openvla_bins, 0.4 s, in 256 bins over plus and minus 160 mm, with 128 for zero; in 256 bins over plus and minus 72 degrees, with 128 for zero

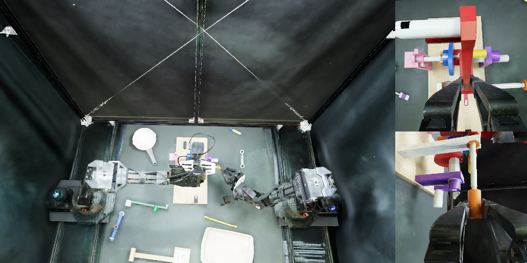R 112 166 1162, -70 -59 40, 2 -57 -82, 16. L -6 135 1132, 0 -19 98, 100 3 0, 8. Camera 1249, 2 -43 -90

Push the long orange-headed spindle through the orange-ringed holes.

128 128 128 128 128 128 0 128 128 128 128 128 128 0
